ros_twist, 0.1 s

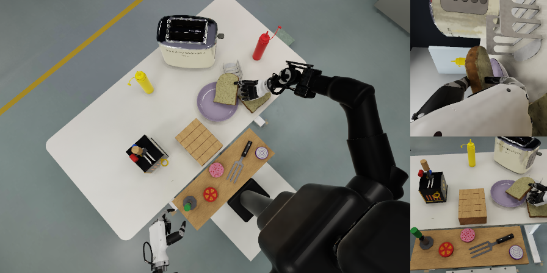R 539 -275 71, 88 46 -12, -7 -12 -99, 14, tips -21 120 183, -23 159 202, -34 117 152, -55 123 145, -76 129 139. L 309 283 135, -2 -86 -50, 100 -3 0, 51, tips 19 121 171, 22 205 183, 30 145 130, 52 150 125, 74 154 119. Camera 347 99 953, 13 -12 -98, -71 -71 0

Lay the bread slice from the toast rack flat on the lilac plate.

right_twist: {linear: {x: -0.001, y: 0.001, z: 0.008}, angular: {x: 0.03, y: -0.01, z: 0.00}}
right_gripper: {position: 0.032}
right_thumb: {thumb_x: -0.001, thumb_y: -0.020, thumb_z: 0.008}
right_index: {index_x: 0.003, index_y: 0.029, index_z: 0.003}
right_middle: {middle_x: 0.000, middle_y: 0.000, middle_z: 0.000}
right_ring: {ring_x: 0.000, ring_y: 0.000, ring_z: 0.000}
right_little: {little_x: 0.000, little_y: 0.000, little_z: 0.000}
left_twist: {linear: {x: 0.000, y: 0.000, z: 0.000}, angular: {x: 0.00, y: 0.00, z: 0.00}}
left_gripper: {position: 0.049}
left_thumb: {thumb_x: 0.000, thumb_y: 0.000, thumb_z: 0.000}
left_index: {index_x: 0.000, index_y: 0.000, index_z: 0.000}
left_middle: {middle_x: 0.000, middle_y: 0.000, middle_z: 0.000}
left_ring: {ring_x: 0.000, ring_y: 0.000, ring_z: 0.000}
left_little: {little_x: 0.000, little_y: 0.000, little_z: 0.000}
